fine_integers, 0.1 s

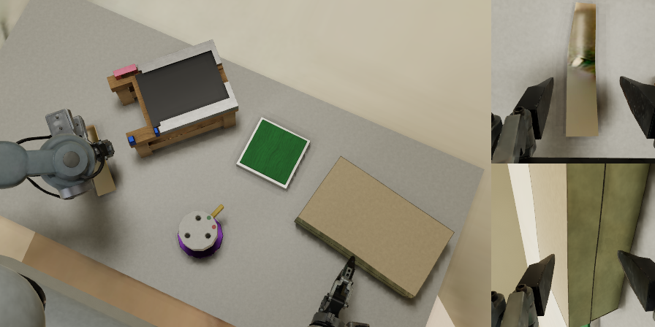R 319 -324 97, 91 -1 -42, -42 1 -91, 59. L 318 261 82, 22 21 -95, 69 -72 0, 59. Camera 140 -180 1380, 22 10 -97, 41 -91 0
31930,-32417,9705,-15084,15395,-9773,5872,31811,26052,8202,-27790,-11244,-4386,5917

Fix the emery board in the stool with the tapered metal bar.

31948,-32396,9728,-15078,15395,-9773,5981,31637,26161,6470,-27764,-11249,-4372,6037
